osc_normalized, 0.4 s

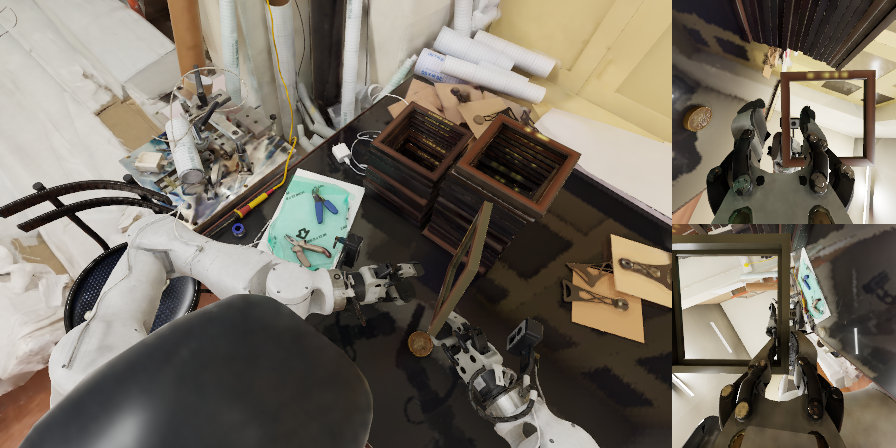R 397 -118 193, 45 87 -21, -33 -6 -94, 18. L 439 -37 169, 75 -63 -23, 34 6 94, 43. Camera 148 -67 836, 39 29 -87, 59 -80 0

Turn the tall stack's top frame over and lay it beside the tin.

[0.002, -0.001, 0.011, -0.003, -0.007, 0.001, 1.00, 0.033, -0.032, -0.006, 0.000, 0.000, 0.000, 0.30]
